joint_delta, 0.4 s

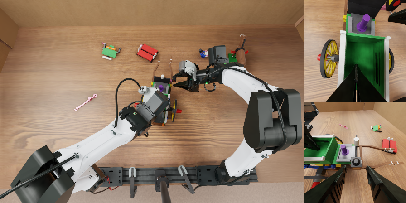R joints 5 111 69 -28 -56 -65, 382 -82 116, 12 84 -53, 99 -16 -3, 46. L joints -48 87 50 -25 -10 -40, 261 15 101, 45 -22 -87, -12 -98 19, 0. Camera 59 26 791, 32 0 -95, -2 -100 0

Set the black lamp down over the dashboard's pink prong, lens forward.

R495491505491477491501 L504510493489502504500
